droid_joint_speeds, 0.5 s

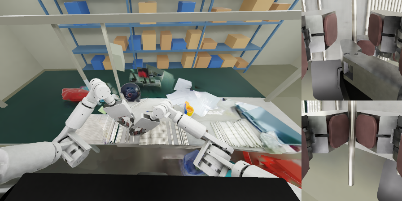R joints 137 -110 37 55 48 -71 -131, 453 166 59, -3 56 -82, 3 -82 -57, 15. L joints -119 -91 125 -99 -30 111 -52, 505 180 119, 1 -27 -96, 3 -96 27, 49. Torso joints 362. Base. Camera 63 -2 886, 69 2 -73, 2 -100 -1

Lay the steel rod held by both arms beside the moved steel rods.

[0.02, -0.03, -0.01, -0.05, 0.02, 0.04, 0.00, 0.85, 0.00, 0.00, 0.00, 0.00, 0.00, 0.00, 0.00, 0.57, 0.000, 0.000, 0.000, 0.000]
